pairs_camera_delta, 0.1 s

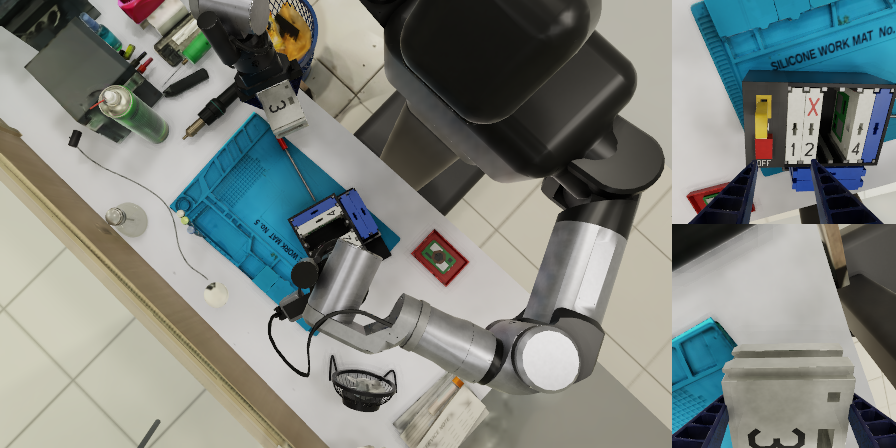R -132 -288 991, 13 21 97, 92 -40 -4, 80. L -1 91 853, -7 4 100, -54 -84 -1, 42. Camera 1051, 0 -8 -100

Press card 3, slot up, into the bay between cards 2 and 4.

R: position x=+1 y=+11 z=-8 rotation rx=-1.5 ry=+1.9 rz=+2.7 grip=-14 | L: position x=-2 y=-7 z=-7 rotation rx=+0.6 ry=-1.2 rz=-0.5 grip=+5
